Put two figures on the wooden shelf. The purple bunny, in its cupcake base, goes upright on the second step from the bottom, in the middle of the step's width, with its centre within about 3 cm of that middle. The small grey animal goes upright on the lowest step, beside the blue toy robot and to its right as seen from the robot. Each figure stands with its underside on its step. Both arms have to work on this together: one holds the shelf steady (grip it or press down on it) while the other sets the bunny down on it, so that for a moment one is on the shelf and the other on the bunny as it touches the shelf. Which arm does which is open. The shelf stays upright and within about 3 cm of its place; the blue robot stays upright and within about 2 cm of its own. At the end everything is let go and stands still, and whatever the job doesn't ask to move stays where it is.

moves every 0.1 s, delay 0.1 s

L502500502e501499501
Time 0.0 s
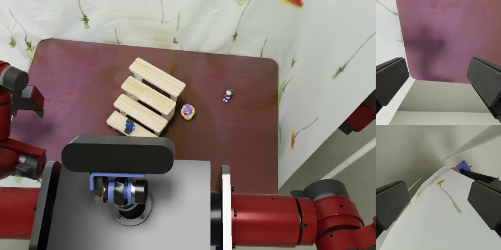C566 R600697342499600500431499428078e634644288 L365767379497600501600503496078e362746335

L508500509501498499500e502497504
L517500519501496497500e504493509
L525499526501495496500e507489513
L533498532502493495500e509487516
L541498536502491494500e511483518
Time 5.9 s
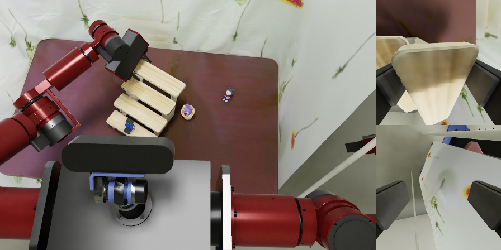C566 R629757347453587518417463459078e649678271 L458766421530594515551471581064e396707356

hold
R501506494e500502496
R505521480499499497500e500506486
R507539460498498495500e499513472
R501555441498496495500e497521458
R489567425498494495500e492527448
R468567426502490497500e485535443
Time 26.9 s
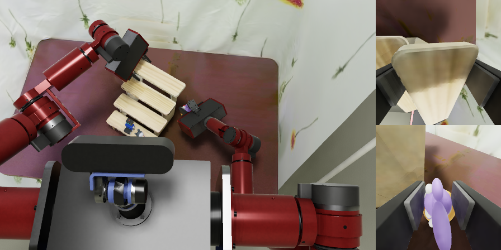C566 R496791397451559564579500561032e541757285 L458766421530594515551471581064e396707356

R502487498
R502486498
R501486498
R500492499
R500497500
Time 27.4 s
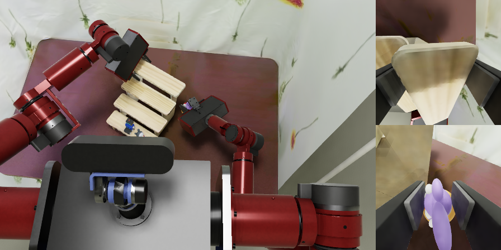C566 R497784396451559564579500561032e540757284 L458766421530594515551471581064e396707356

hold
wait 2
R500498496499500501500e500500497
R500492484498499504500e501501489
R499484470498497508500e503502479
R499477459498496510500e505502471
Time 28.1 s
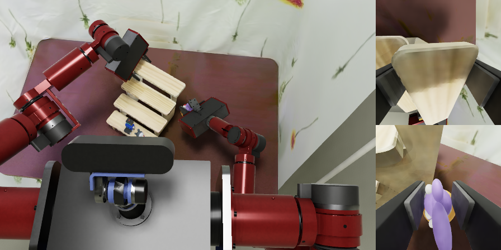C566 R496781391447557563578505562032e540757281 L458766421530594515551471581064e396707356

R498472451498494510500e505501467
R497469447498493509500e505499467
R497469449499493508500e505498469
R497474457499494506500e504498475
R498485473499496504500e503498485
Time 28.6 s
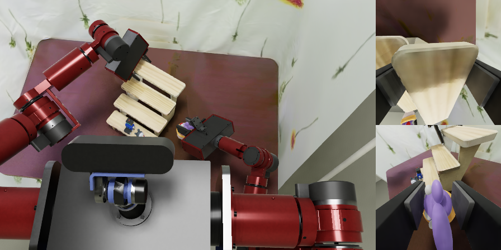C566 R494765366431548554568519571032e542757266 L458766421530594515551471581064e396707356

R499495490e501499494
hold
hold
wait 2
R496500502e500501504
R485499509501498500500e498502514
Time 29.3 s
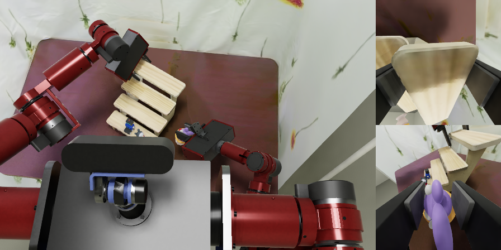C566 R493762361428546552566521572032e542757264 L458766421530594515551471581064e396707356

R471497517501495500500e496504528
R459495524501493500500e494503541
R451494527502492498500e493501549
R447494527503491496500e493497553
R448495527504491493500e492492555
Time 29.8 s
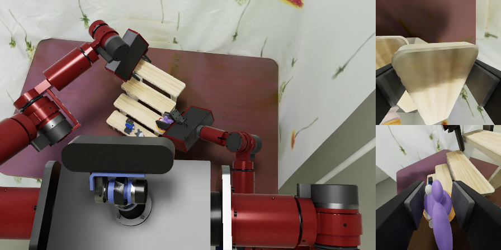C566 R474762372424548544558519579032e540757281 L458766421530594515551471581064e396707356

R453496526505493491500e492488553
R462497524506494490500e494485547
R472499521505495490500e494484541
R480499518504497491500e496486531
R489499511503499495500e497491518
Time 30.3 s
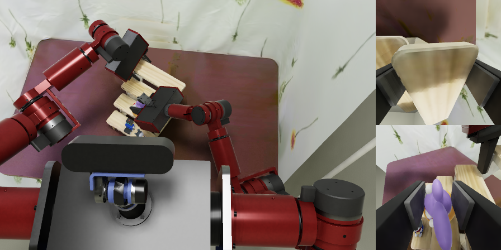C566 R454762385428557540551503586032e538752304 L458766421530594515551471581064e396707356

R496498505e499497506
hold
hold
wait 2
R500504500500500500508 L500500500500500500508
R500509500
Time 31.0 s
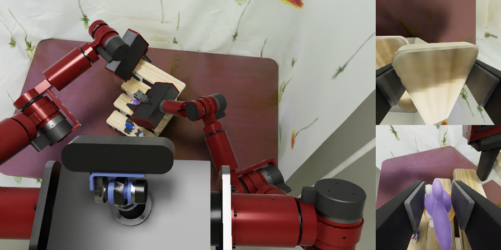C566 R452762387430559541550500586032e537750308 L458766421530594515551471581064e396707356

R500511499
R500511499
R500509500
R501506500
R501505500
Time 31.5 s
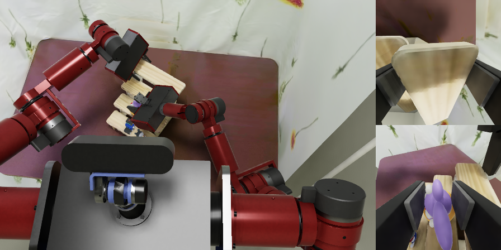C566 R452766387430559541550500586032e538751307 L458766421530594515551471581064e396707356

R500505500
R500504500
R501503499
R501502499500500499517
R501502499500500499517
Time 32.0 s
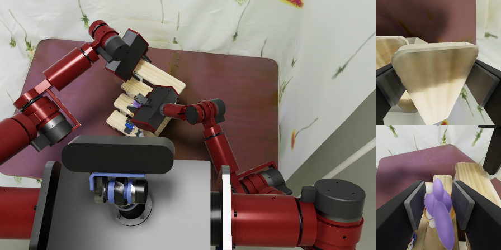C566 R452767387430558541550500586038e538751307 L458766421530594515551471581064e396707356

R502499499500500500505 L500500500500500500514
R504497498 L500500500500500500514
R506494497 L499494499500500500505
R507491497 L498488498
R508489496 L497487499
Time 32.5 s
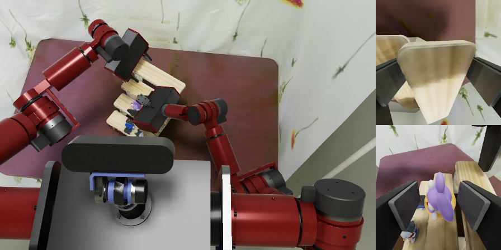C566 R454766386430559541550500587049e539752306 L458764420530594515551471581078e396706356

R508489496 L496487499
R508490497 L496486499
R508490497 L497486499
R508490496 L497486500
R508490496 L497486499
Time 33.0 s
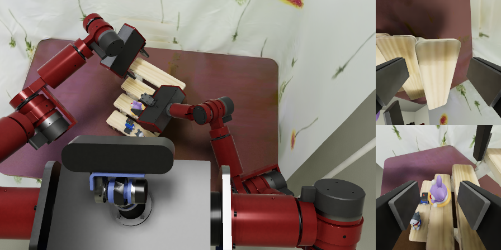C566 R458760383430559540550500587049e540752306 L456757420530594515551471581078e394706357

R505494498 L498492500
R502498500 L499498501
hold
hold
hold
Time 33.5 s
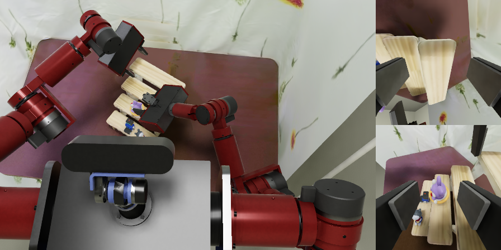C566 R460758383430559541550500587049e540752306 L455755420530594515551471581078e393705358

hold
hold
hold
hold
hold
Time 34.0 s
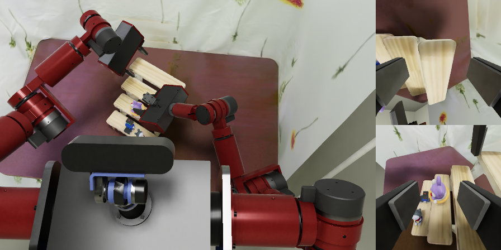C566 R460758383430559541550500586049e540752306 L455755420530594515551471581078e393705358

hold
hold
hold
hold
hold
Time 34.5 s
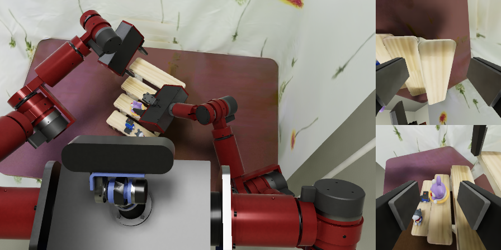C566 R460758383430559541550500586049e540752306 L455755420530594515551471581078e393705358

done
